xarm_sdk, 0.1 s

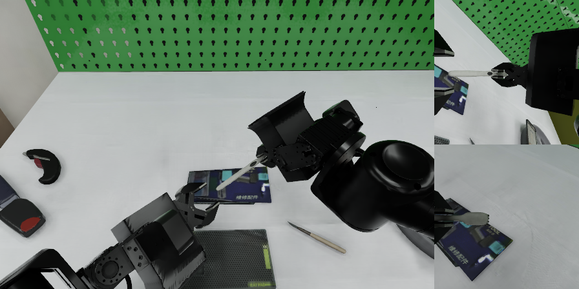R 515 -86 158, 53 27 -81, -62 -52 -58, 9. L 406 41 165, 73 -65 -22, -64 -55 -53, 35. Camera 131 26 580, 70 -2 -71, -2 -100 1
right.set_servo_cartesian([514.5, -85.5, 158.2, -144.2, -6.4, -54.5])
right.set_gripper_position(70)
left.set_servo_cartesian([406.3, 41.1, 164.8, -112.3, -55.0, -112.9])
left.set_gripper_position(279)

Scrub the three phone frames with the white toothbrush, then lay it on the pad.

right.set_servo_cartesian([514.3, -85.6, 158.0, -144.2, -6.4, -54.5])
right.set_gripper_position(0)
left.set_servo_cartesian([406.2, 38.8, 164.6, -112.3, -55.0, -113.0])
left.set_gripper_position(276)
